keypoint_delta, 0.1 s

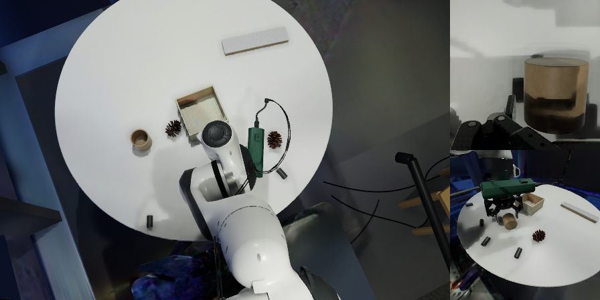R 21 1182 256, 11 99 -1, -7 0 -100, 88. Camera 1212, 0 97 25, 100 0 0

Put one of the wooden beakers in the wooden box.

R468508508557487492558487501
